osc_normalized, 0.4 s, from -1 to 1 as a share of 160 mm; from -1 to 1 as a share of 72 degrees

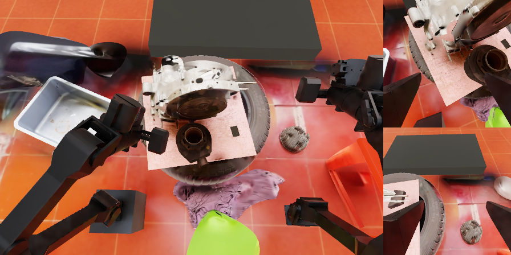R 347 -313 492, 76 0 -65, -2 -100 -2, 86. L 225 184 421, 50 -22 -83, -30 -95 7, 86. Camera 4 46 1007, 36 0 -93, 2 -100 1

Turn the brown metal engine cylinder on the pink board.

[-0.001, -0.003, -0.001, 0.000, 0.000, 0.000, -1.00, -0.107, -0.558, -0.253, 0.070, 0.088, -0.119, -1.00]
